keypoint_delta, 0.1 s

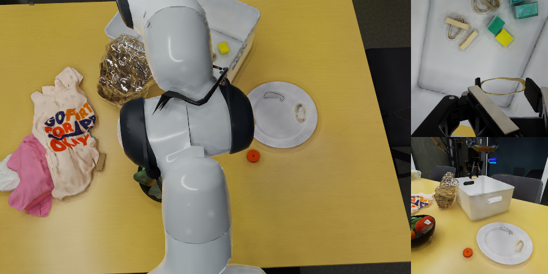R -104 817 728, -3 100 -1, -21 -2 -98, 56. Camera 1014, 0 92 40, 100 0 0

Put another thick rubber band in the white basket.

R487594532498499462513501540
